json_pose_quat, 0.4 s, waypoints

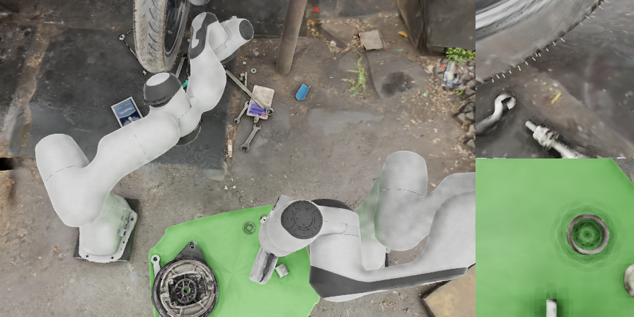R -121 -89 293, 4 13 -99, 94 -34 0, 26. L 759 152 41, 47 56 -68, 76 -64 0, 47. Camera -308 -11 1187, 42 1 -91, 6 -100 2
{"right": {"position": [-0.121, -0.089, 0.293], "rotation": [0.041, -0.816, -0.573, -0.056], "gripper": 0.026}, "left": {"position": [0.759, 0.152, 0.041], "rotation": [0.167, -0.832, -0.388, -0.361], "gripper": 0.047}}

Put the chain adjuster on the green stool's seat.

{"right": {"position": [-0.121, -0.089, 0.326], "gripper": 0.025}, "left": {"position": [0.778, 0.175, 0.018], "rotation": [0.166, -0.833, -0.385, -0.362], "gripper": 0.048}}
